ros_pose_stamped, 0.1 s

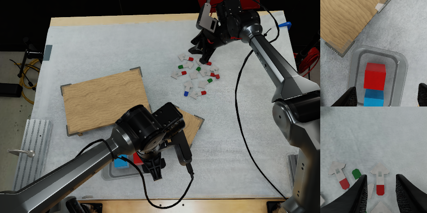R 514 -51 83, 19 62 -76, 96 -29 0, 29. L 158 87 134, 1 -2 -100, -96 -29 -1, 60. Camera 18 48 837, 36 2 -93, -1 -100 -2
right_pose: {position: {x: 0.5137, y: -0.0506, z: 0.0834}, orientation: {x: -0.753, y: -0.560, z: -0.278, w: 0.205}}
right_gripper: {position: 0.0289}
left_pose: {position: {x: 0.1584, y: 0.0873, z: 0.1339}, orientation: {x: 0.803, y: -0.596, z: 0.012, w: 0.004}}
left_gripper: {position: 0.0598}

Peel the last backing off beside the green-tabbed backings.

right_pose: {position: {x: 0.5137, y: -0.0506, z: 0.0832}, orientation: {x: -0.753, y: -0.560, z: -0.278, w: 0.205}}
right_gripper: {position: 0.0292}
left_pose: {position: {x: 0.1479, y: 0.0960, z: 0.1347}, orientation: {x: 0.798, y: -0.602, z: 0.002, w: 0.004}}
left_gripper: {position: 0.0603}
